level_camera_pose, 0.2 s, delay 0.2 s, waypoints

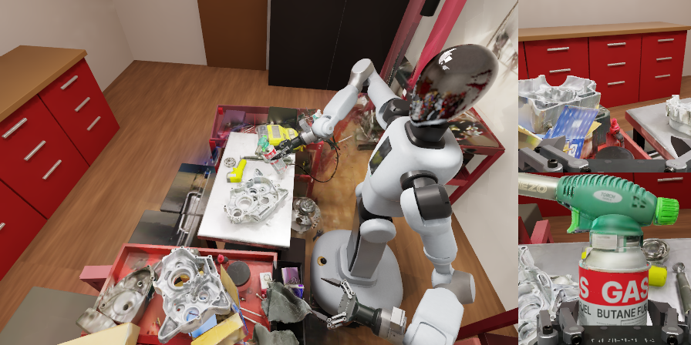R 67 955 954, -83 55 -8, 0 15 99, 66. L 173 844 246, -83 27 48, 50 1 87, 102. Camera 1100, 0 75 66, 100 0 0
R517739489417555492500515599066 L543711311417527548550501587102

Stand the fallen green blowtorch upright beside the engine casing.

R518741489407534486489510599024
